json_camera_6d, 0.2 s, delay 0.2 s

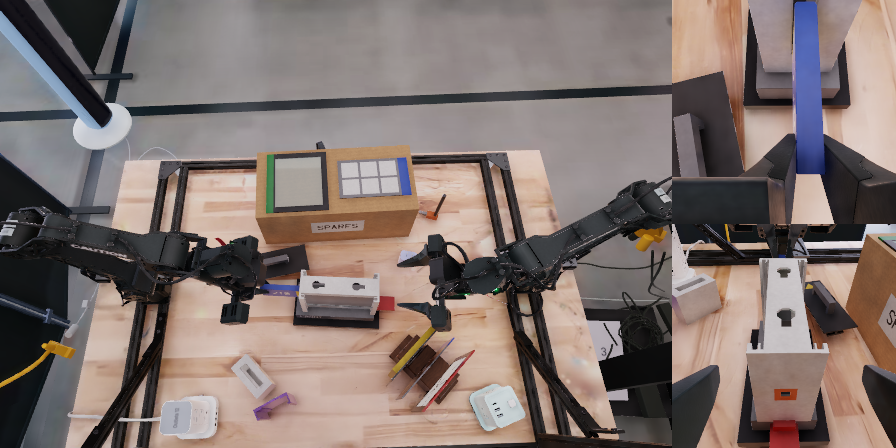R 139 126 863, -90 13 42, 5 -91 41, 79. L -162 144 938, 58 36 73, -5 91 -41, 12. Camera 1034, -1 -41 -91
{"right": {"position": [0.139, 0.126, 0.863], "rotation": [-0.434, -0.388, -0.813, 0.053, -0.912, 0.407], "gripper": 0.079}, "left": {"position": [-0.162, 0.144, 0.938], "rotation": [0.813, -0.206, -0.545, -0.047, 0.909, -0.414], "gripper": 0.012}}

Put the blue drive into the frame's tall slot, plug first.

{"right": {"position": [0.139, 0.126, 0.863], "rotation": [-0.434, -0.389, -0.813, 0.054, -0.912, 0.407], "gripper": 0.080}, "left": {"position": [-0.155, 0.144, 0.937], "rotation": [0.813, -0.203, -0.545, -0.050, 0.909, -0.414], "gripper": 0.000}}
